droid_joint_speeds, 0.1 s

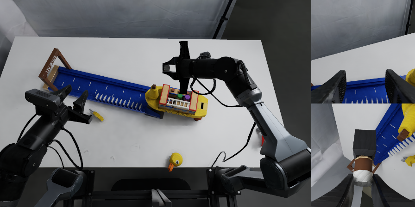R joints 39 89 -80 36 49 82, 352 -54 303, 42 66 -63, -82 -3 -57, 21. L joints -23 40 -50 3 35 2, 237 220 349, 90 -29 -33, -33 -94 -8, 46. Camera -6 2 851, 38 -2 -92, -1 -100 2

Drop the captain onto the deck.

[-0.17, 0.05, 0.06, 0.01, 0.25, 0.48, 1.00, 0.00, 0.00, 0.00, 0.00, 0.00, 0.00, 0.54]
